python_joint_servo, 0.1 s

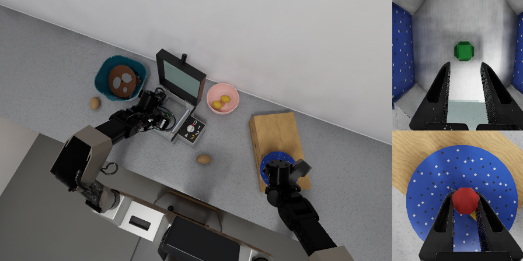R joints 29 98 -61 18 -37 43, 359 -247 161, 60 -26 -76, -40 -92 0, 24. L joints -10 103 -65 16 -3 0, 393 270 124, 49 -9 -87, -20 -98 -2, 34. Camera 204 38 907, 22 9 -97, 38 -92 0
right.servo_j([0.505, 1.703, -1.064, 0.310, -0.637, 0.757])
right.gripper.move(0.024)
left.servo_j([-0.176, 1.796, -1.126, 0.275, -0.044, 0.008])
left.gripper.move(0.034)

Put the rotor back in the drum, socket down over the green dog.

right.servo_j([0.509, 1.692, -1.105, 0.359, -0.641, 0.761])
right.gripper.move(0.000)
left.gripper.move(0.035)
